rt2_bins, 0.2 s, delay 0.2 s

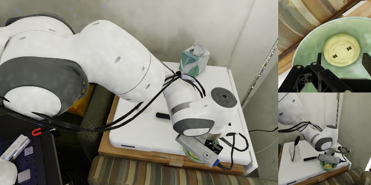R 700 -169 34, 6 2 -100, -34 94 0, 73. Camera 343 -363 739, 29 60 -74, 90 -43 0

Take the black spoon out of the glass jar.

0 128 128 142 128 128 128 41
